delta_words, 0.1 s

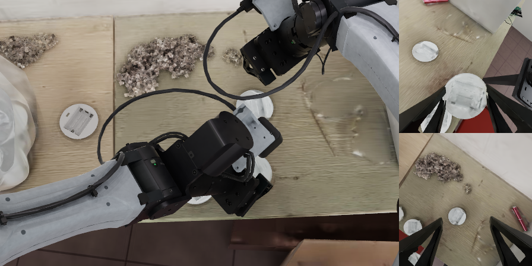R 122 709 414, -28 92 27, 76 4 65, 87. L 91 748 224, 61 75 26, 60 -22 -77, 65. Camera 839, 1 93 36, 100 -1 0

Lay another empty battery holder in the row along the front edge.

R left 1 down 42 near 34 tipnear 17 cw 10 tipright 14 open 1 L left 5 down 65 away 1 tipaway 7 tipleft 13 close 10
